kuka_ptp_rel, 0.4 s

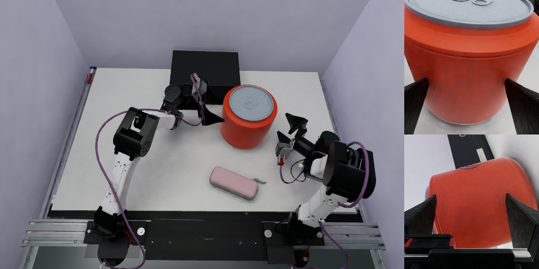R joints -20 100 24 62 -63 -88, 383 -299 113, 71 69 -12, -25 9 -97, 93. L joints -24 140 89 68 70 -20, 437 -61 135, -7 -99 11, -99 8 7, 93. Camera -162 32 942, 51 -2 -86, 1 -100 3

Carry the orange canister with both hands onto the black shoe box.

R: PTP_REL {A1 3.03, A2 3.49, A3 -0.51, A4 4.83, A5 1.88, A6 0.59}
L: PTP_REL {A1 -1.80, A2 1.56, A3 1.42, A4 -0.58, A5 -0.85, A6 0.65}
